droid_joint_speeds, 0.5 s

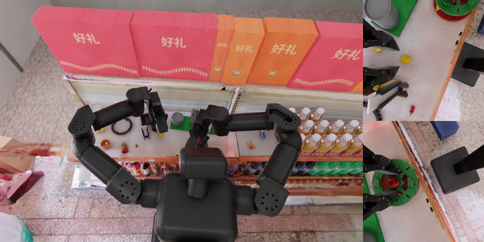R joints -108 -30 106 -122 -10 21 75, 338 -12 39, 0 1 -100, 37 93 1, 40. L joints -106 57 -105 -109 2 -16 -82, 412 207 52, 0 0 -100, -40 92 0, 38. Camera -167 46 1088, 53 3 -85, 8 -100 1

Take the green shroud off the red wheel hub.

[-0.15, -0.05, -0.16, 0.00, -0.17, -0.04, 0.17, 0.72, 0.00, 0.00, 0.00, 0.00, 0.00, 0.00, 0.00, 0.63]
